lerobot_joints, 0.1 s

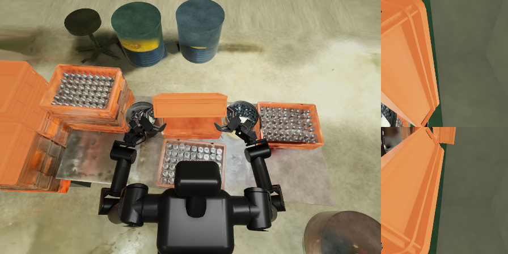R joints -1 -28 5 -115 -29 9 36, 490 -124 362, 60 79 13, 78 -61 11, 107. L joints 7 32 4 -117 33 7 -37, 477 191 363, 66 -74 13, -74 -67 -10, 107. Camera -12 18 1315, 40 1 -92, 3 -100 0
{"right_j1.pos": -1.1, "right_j2.pos": -28.3, "right_j3.pos": 5.3, "right_j4.pos": -114.6, "right_j5.pos": -29.4, "right_j6.pos": 9.0, "right_j7.pos": 36.5, "right_grip.pos": 100, "left_j1.pos": 6.7, "left_j2.pos": 32.1, "left_j3.pos": 4.3, "left_j4.pos": -116.7, "left_j5.pos": 33.3, "left_j6.pos": 6.9, "left_j7.pos": -37.0, "left_grip.pos": 100}

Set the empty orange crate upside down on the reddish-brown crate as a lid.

{"right_j1.pos": -2.1, "right_j2.pos": -28.8, "right_j3.pos": 5.2, "right_j4.pos": -117.6, "right_j5.pos": -31.0, "right_j6.pos": 11.8, "right_j7.pos": 36.1, "right_grip.pos": 100, "left_j1.pos": 5.8, "left_j2.pos": 32.9, "left_j3.pos": 4.7, "left_j4.pos": -119.7, "left_j5.pos": 34.7, "left_j6.pos": 9.2, "left_j7.pos": -36.7, "left_grip.pos": 100}
